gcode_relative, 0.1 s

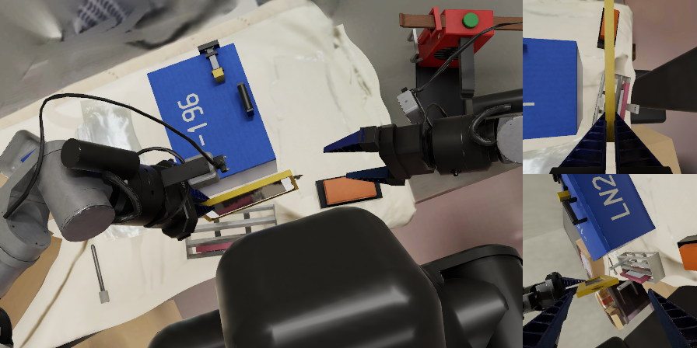R 249 -170 215, 29 81 -51, -41 -38 -83, 99. L 245 63 218, -14 -56 -82, -98 -1 18, 11. Camera 125 9 1110, 16 -5 -99, -30 -95 0

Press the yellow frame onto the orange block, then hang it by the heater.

T1 G91 G1 X0.0 Y0.0 Z0.0 A0.0 B0.0 C0.0 S99.8
T2 G91 G1 X2.5 Y-10.8 Z-2.9 A-1.1 B2.6 C2.8 S0.0
